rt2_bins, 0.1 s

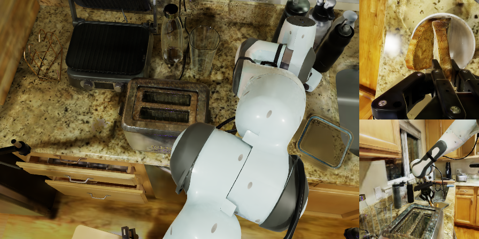R 594 -198 110, -29 -12 -95, 88 37 -31, 17. Camera 93 -14 1056, 40 11 -91, 26 -97 0

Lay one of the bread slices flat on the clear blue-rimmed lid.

0 128 128 133 128 128 128 254
